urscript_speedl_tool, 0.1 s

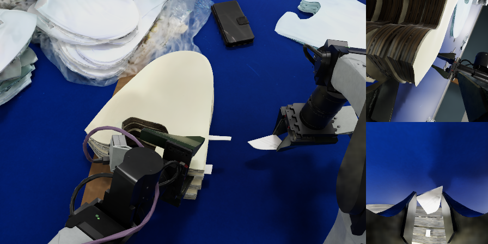R 206 659 335, -10 99 -4, 6 -3 -100, 36. L 5 596 265, 38 50 78, 21 -87 45, 87. Camera 711, -2 86 50, 100 2 0

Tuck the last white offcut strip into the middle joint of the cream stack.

speedl(in_tool([-0.059, -0.021, 0.005, -0.06, -0.04, 0.32]), a=5) # right
rq_move(255) # right
speedl(in_tool([0.004, 0.011, -0.004, -0.04, 0.00, -0.04]), a=5) # left
rq_move(0) # left
